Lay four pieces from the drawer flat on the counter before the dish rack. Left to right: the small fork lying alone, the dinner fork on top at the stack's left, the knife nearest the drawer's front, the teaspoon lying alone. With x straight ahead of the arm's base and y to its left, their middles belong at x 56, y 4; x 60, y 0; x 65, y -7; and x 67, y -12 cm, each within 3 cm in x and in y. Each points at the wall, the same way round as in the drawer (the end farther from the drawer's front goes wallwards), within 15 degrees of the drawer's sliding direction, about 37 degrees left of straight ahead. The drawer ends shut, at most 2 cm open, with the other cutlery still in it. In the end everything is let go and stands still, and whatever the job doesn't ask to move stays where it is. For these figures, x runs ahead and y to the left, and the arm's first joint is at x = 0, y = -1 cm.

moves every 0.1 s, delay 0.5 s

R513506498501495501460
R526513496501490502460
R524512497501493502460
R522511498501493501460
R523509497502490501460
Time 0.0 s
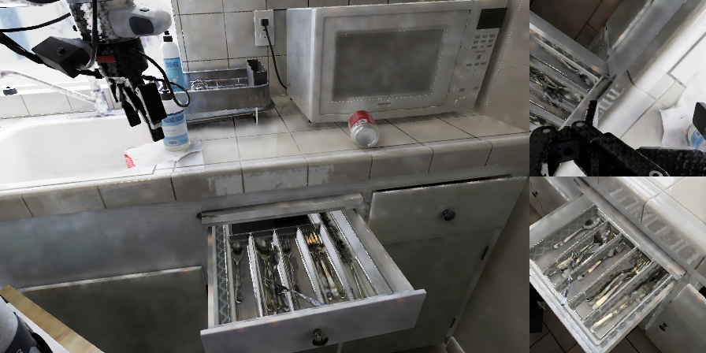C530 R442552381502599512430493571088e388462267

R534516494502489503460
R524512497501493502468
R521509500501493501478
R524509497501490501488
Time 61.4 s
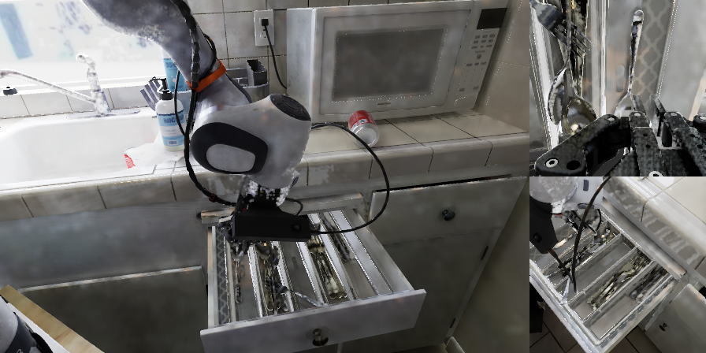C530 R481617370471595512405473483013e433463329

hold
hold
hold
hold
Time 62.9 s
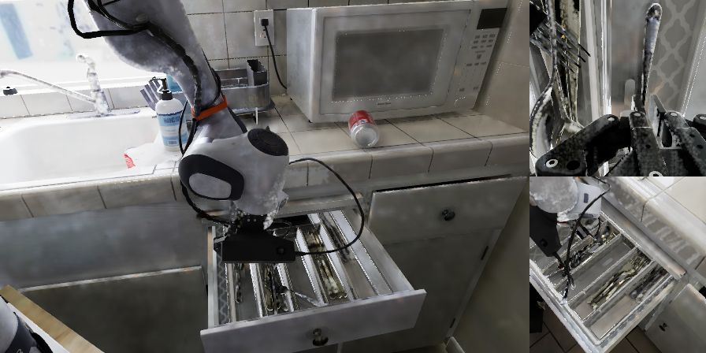C530 R478632372477596515403479486013e438471339

hold
R498500500500500501487
R498500500500500501487
R499500500500500500489
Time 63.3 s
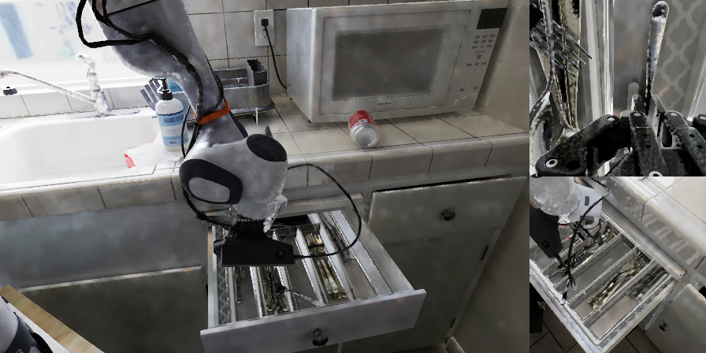C530 R478634373478596515403480486013e439472341

R501500499500500500494
R501500499500500500494
R500500499500500500494
hold
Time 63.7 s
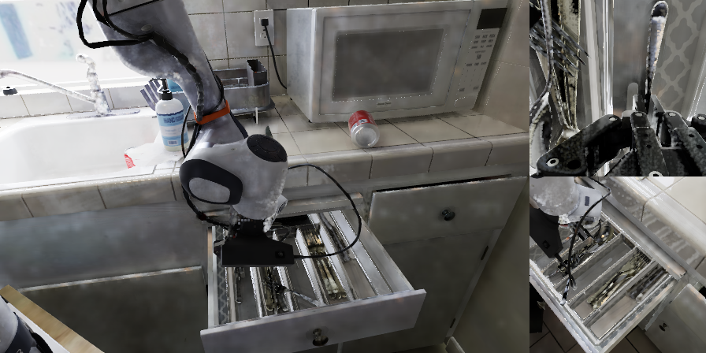C530 R477634373477596515403479486008e439472341

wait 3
R502491498
R504481497
R505470495495499499494
R503467494490498499494
R502467484489499499494
R504466473491499500494
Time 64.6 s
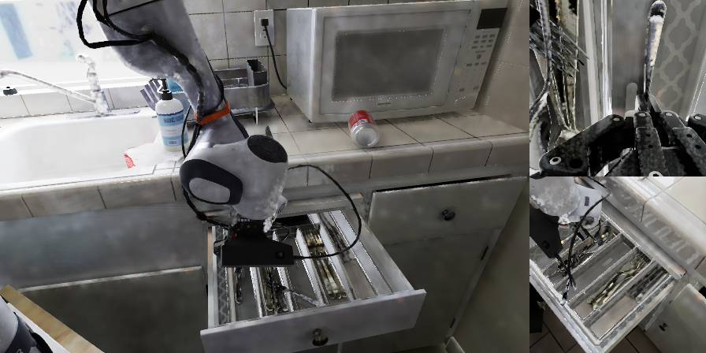C530 R477634373477596515403479486006e438471339

R507465460494500500494
R507464462496500500494
R502460477
R500454488
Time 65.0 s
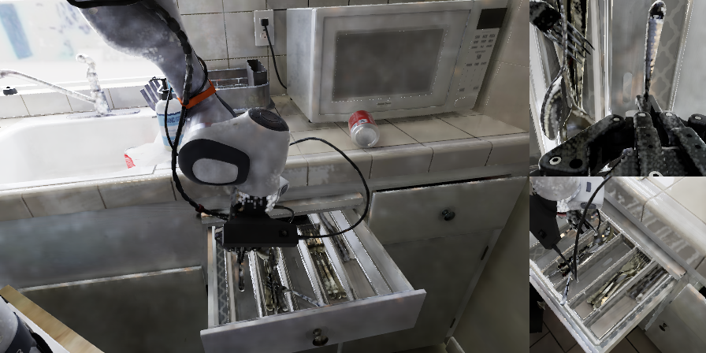C530 R479621371479598505403480486006e432464331

R500458498
R499468498
R501487498
R500496500
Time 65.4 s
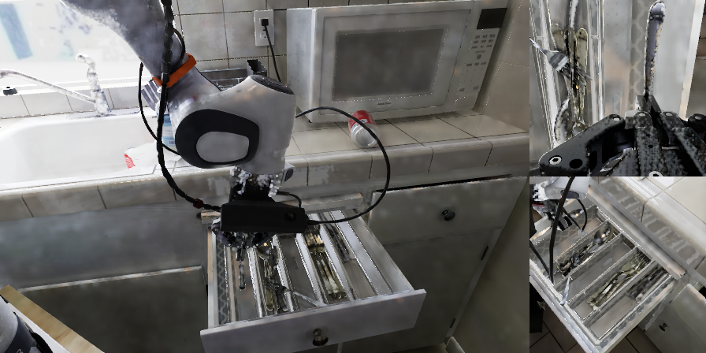C530 R482607357479598500403479487006e426457316

hold
hold
hold
hold
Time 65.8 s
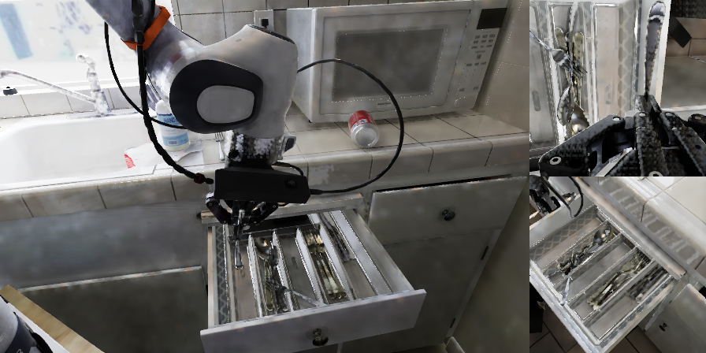C530 R482593357479598500403479487006e421454302

R507486500501500500494
R513472502503499500495
R518455503506498501494
R518450502507498502494
R520451508507498502494
R521453515508498502494
R518468525505498502495
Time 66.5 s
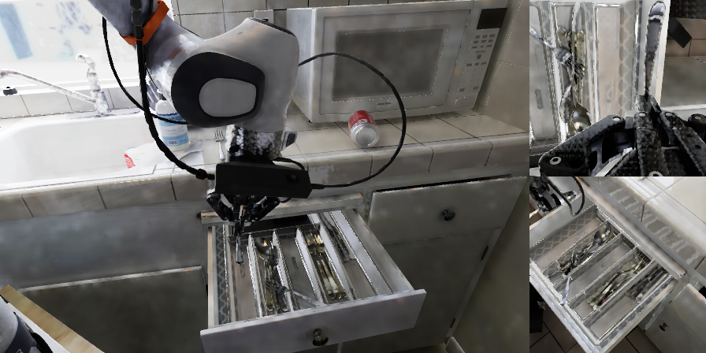C530 R484588357479598501403480486006e420454299

R514482529
R512492533
R511496535
R510497534
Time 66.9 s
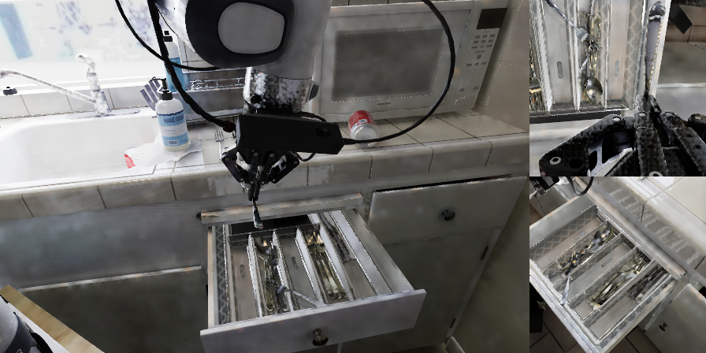C530 R493568361478597511404480481006e418454294

R509501535
R506501522
R506499521
R507498526
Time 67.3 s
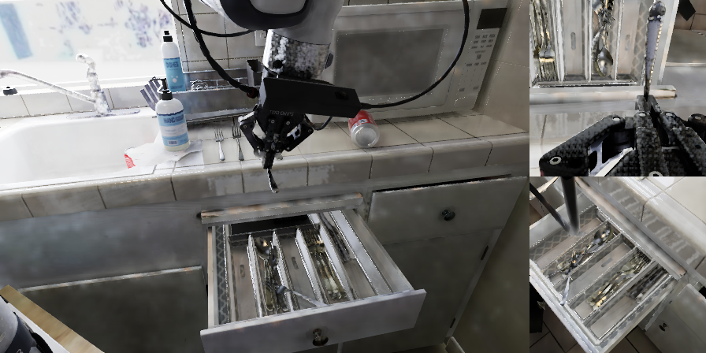C530 R498563373477597512404480480006e421454303

R510500537
R506503525
R506501521
R507497525
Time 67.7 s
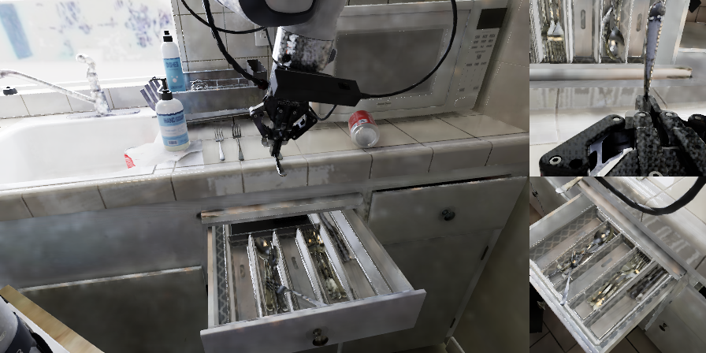C530 R501564383477597512404480480006e425456313

R510499537
R506503524
R506500521
R507497525
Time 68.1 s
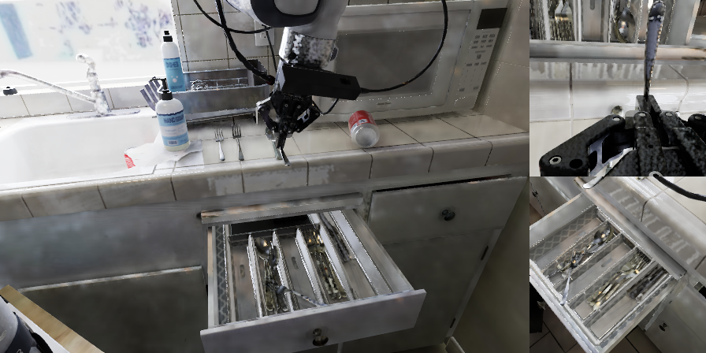C530 R504564394477597512404479480006e428460323

R510499538
R506504524
R507501521
R507497525
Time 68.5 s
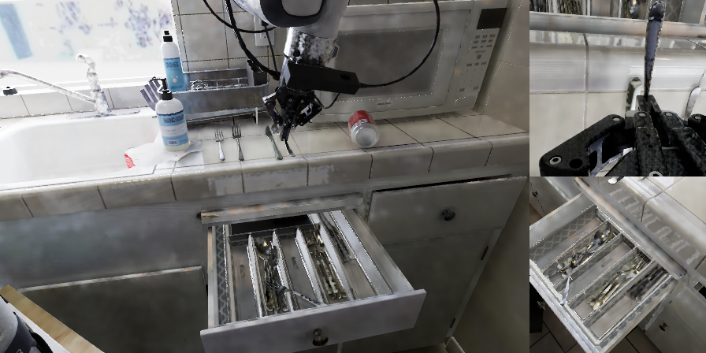C530 R507565405477597512404479480006e431464332

R509500538
R509514534
R509519527
R505520514
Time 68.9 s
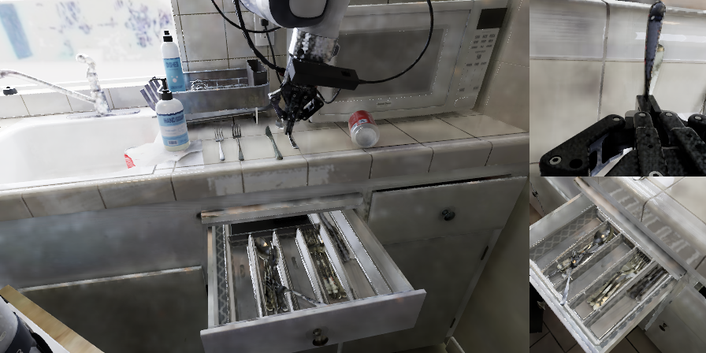C530 R510566416477596512404479480006e435470339

R502519508
R500513502
R501509501
R500503501
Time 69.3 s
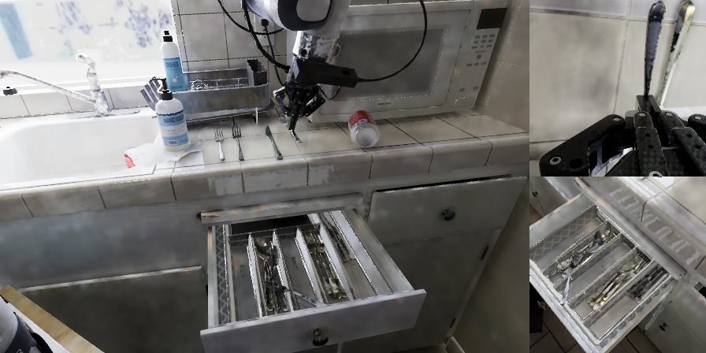C530 R513569428477597512404479480006e439475346

hold
R500500501501500500514
R500500501501500500509
R500500501501500500508
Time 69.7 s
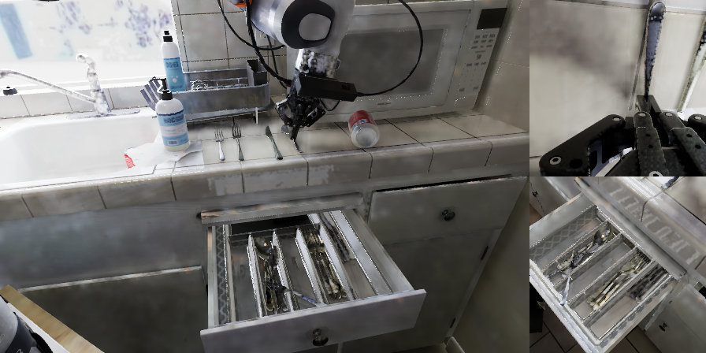C530 R514576431476596512404479480006e441480349

hold
hold
hold
hold
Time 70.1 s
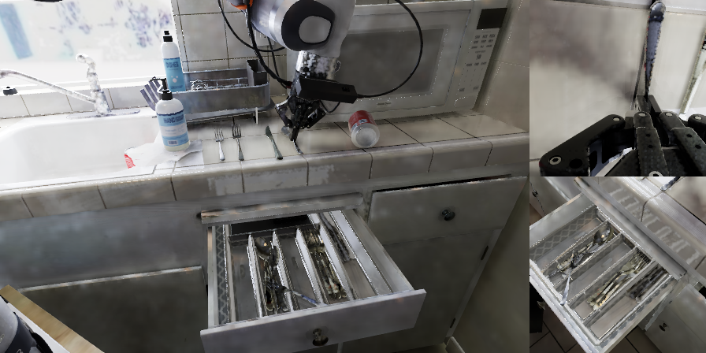C530 R514577431476596512404479480015e441480349

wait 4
R500491499
R500482499
R501474491
R503474485
R503479483
R502483485
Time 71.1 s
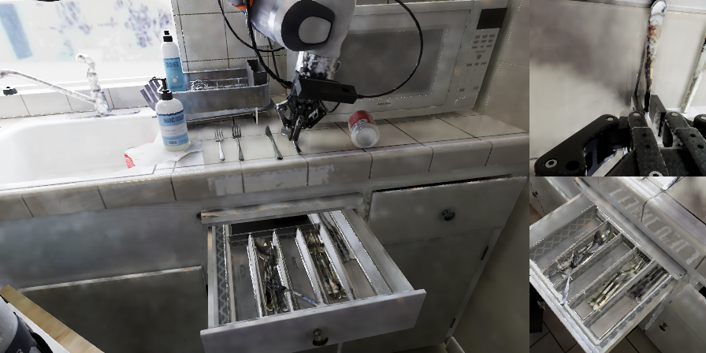C530 R514576431476596513404479480014e441479348

R500492492
R500499497
R500502500
hold
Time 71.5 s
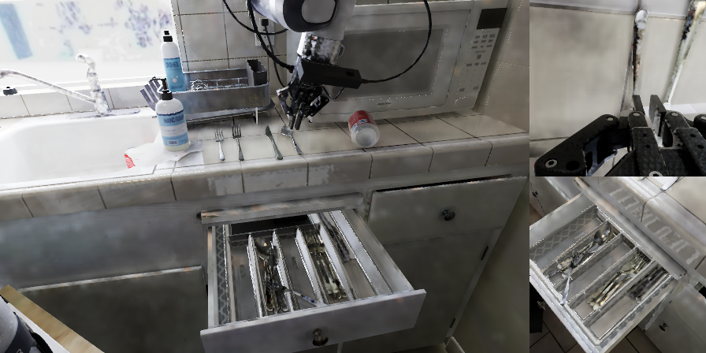C530 R515566427476596514404479480014e440476345

hold
hold
hold
R503500485500500498500
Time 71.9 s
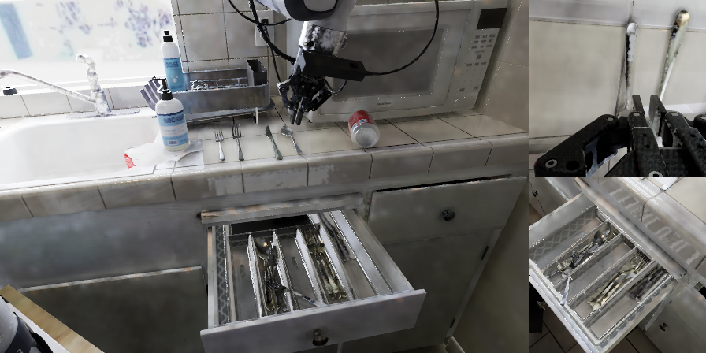C530 R515564425476596513404479480014e439474343

R506501470501501495500
R503500474502501496500
R501500475502501496500
R504501474501501496500
R506503463502501495500
R502499475502500497500
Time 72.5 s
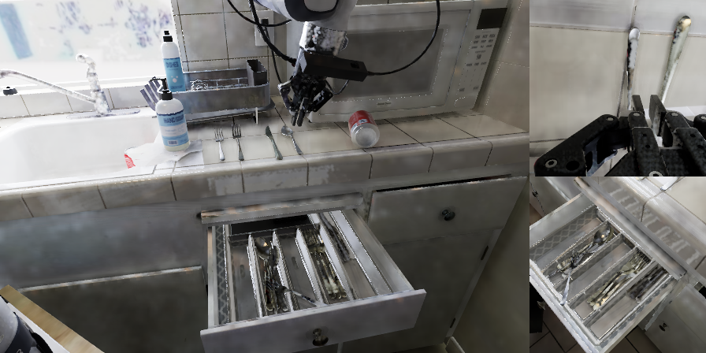C530 R517564420479597513404482481014e438472341

R502501478502501496500
R504505474501501495500
R505505461502502494500
R501500475502501497500
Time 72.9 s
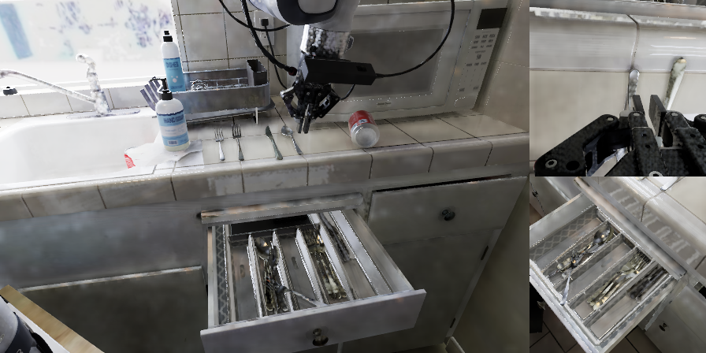C530 R519564410484598516403487482014e435466334

R502504479501500497500
R504510475501500497500
R506512463502501496500
R501504475
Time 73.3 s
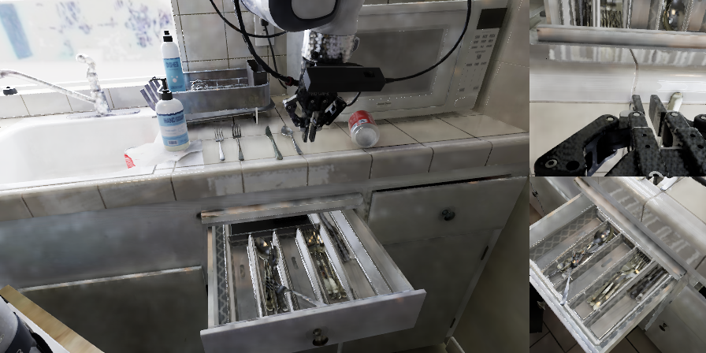C530 R521565396492598518402495483014e431461325

R501506480
R502512477
R505517465
R503509478
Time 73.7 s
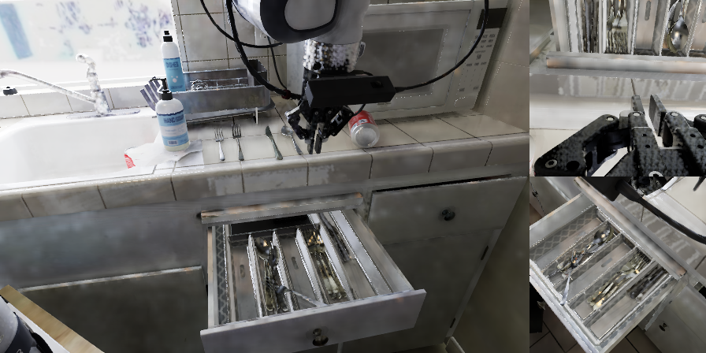C530 R523568385496598520401499484014e429459319

R501509483502500500500
R502514479
R504521466
R502512480
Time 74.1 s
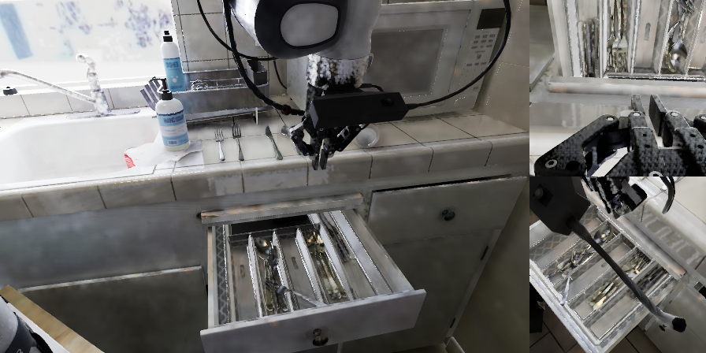C530 R523571376497598520401500484014e428457315

R502511484
R503515479501500500500
R504521466
R503513479
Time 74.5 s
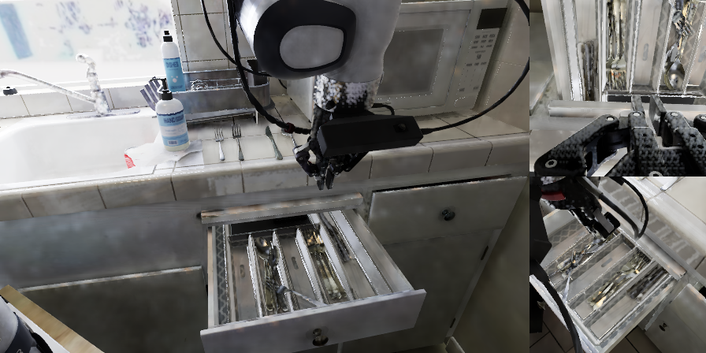C530 R524576366496598522401500484014e429457313

R502510484501499500500
R503514479
R504521467502500501500
R503513480
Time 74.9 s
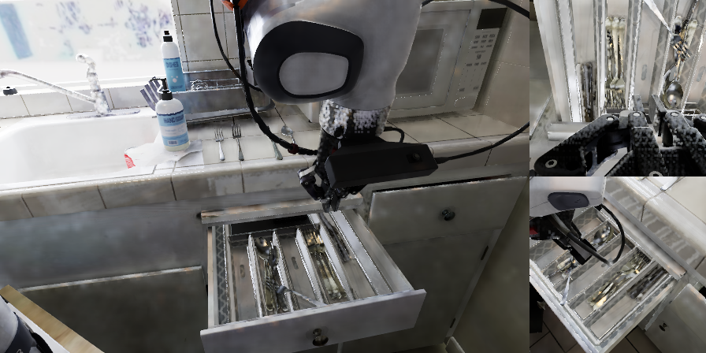C530 R526583354496597522401500485014e431458312

R503511484
R503515479
R504522467
R502514479
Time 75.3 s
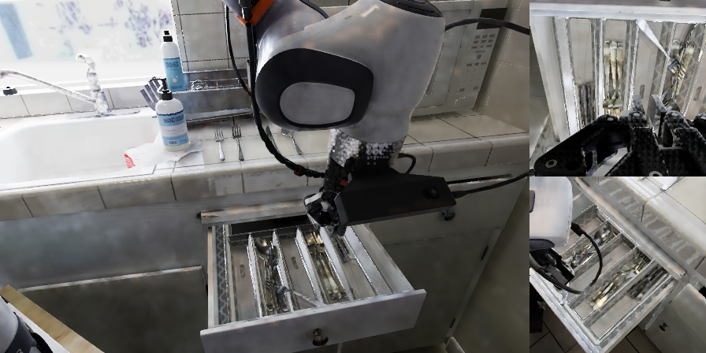C530 R527589344496597523401499484014e433458312

R502515488
R502522486501500499500
R503532476
R503520485
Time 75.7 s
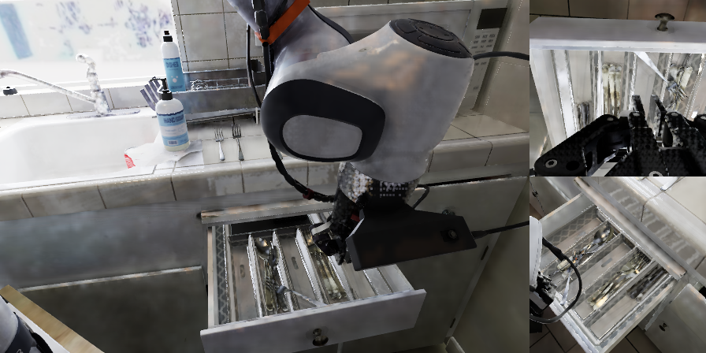C530 R528595334495597524401499484014e437460314

R503518498
R502523502
R500532495
R502525496
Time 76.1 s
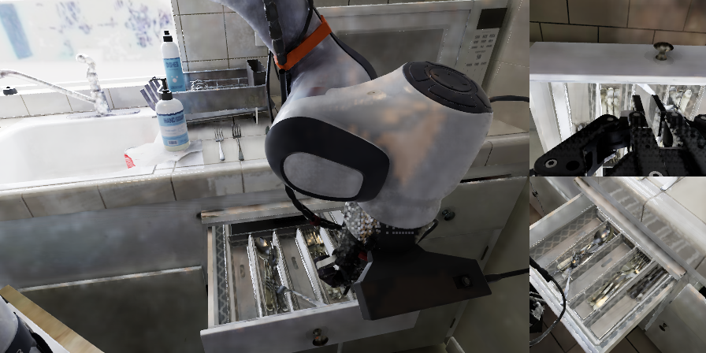C530 R528602328496597524401500484014e441462316

R503510501
R501509501
R500511501
R500513501
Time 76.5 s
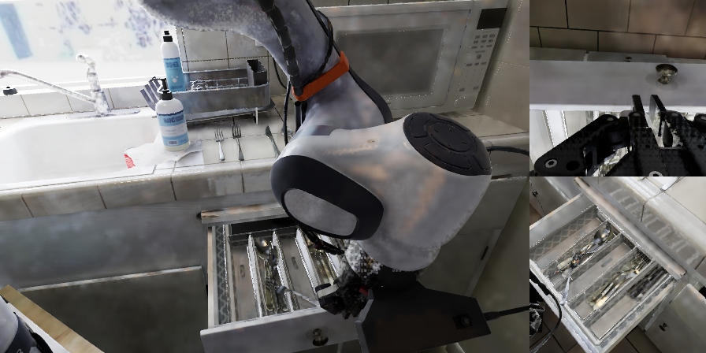C530 R528613325495597524401499484014e447467319

R501510502
R501507501
R501507501
R501508501
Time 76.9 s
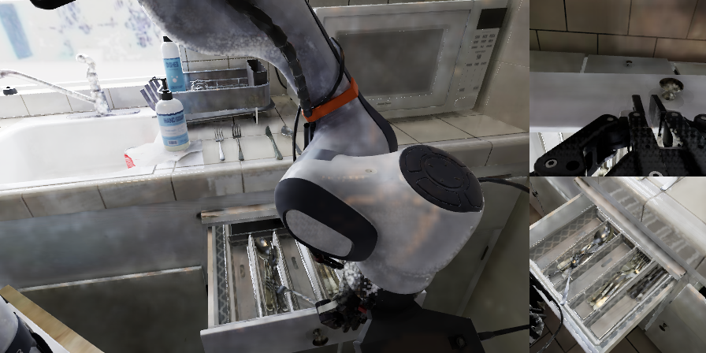C530 R528617325496597525401500484014e451470321

R501508501
R501504500
hold
hold
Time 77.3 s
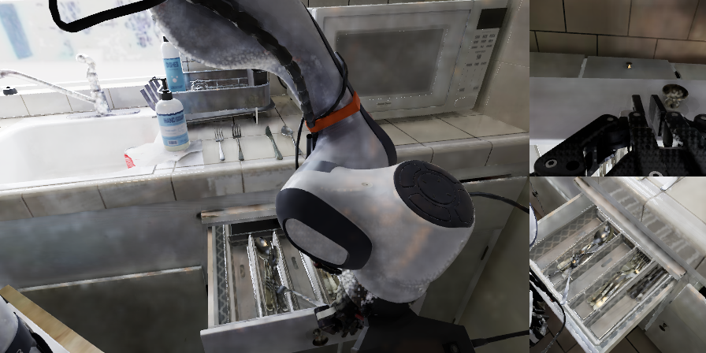C530 R528621326496597525401500484014e454472323

hold
R499500507
R498500514
R497500518
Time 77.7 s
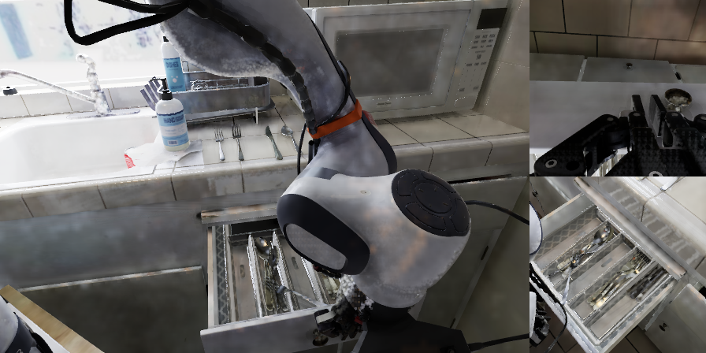C530 R529623325496597525401500484014e455473323

R497500517
R495500524504500501500
R493500534508500502500
R492500542511500503500
R492499541511500502500
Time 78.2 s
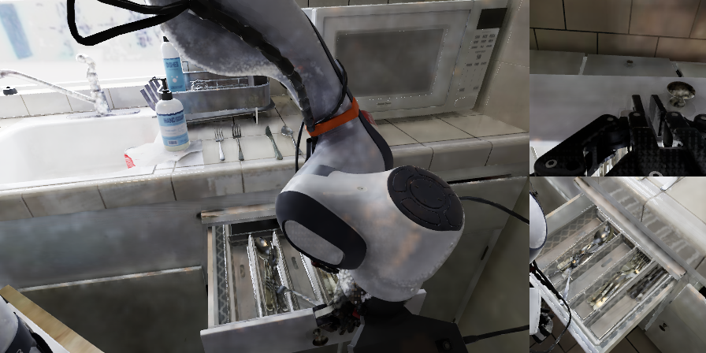C530 R528623330496597525401500484014e454473324

R495500529507500501500
R495500528507500501500
R494500533508500502500
R495500531508500502500
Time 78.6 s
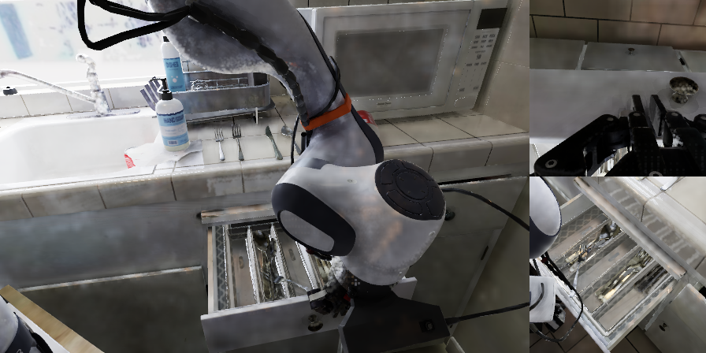C530 R526623341494594533401500484014e454473325

R494500534508500502500
R495500533509500502500
R495500528508500501500
R495500531508500502500
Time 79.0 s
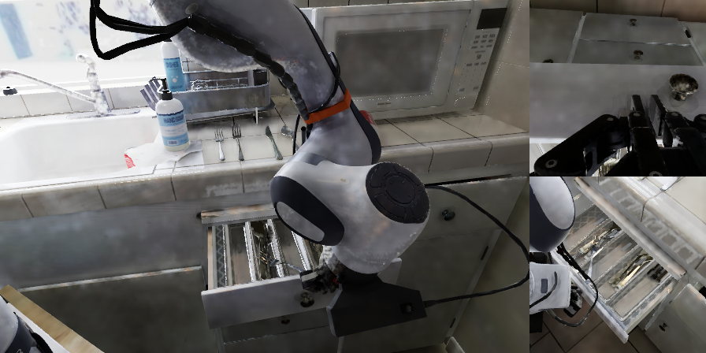C530 R524623352493590542401500484014e455474325

R494500534508500501500
R495500531508500502500
R495500532506500501500
R495500531503500501500
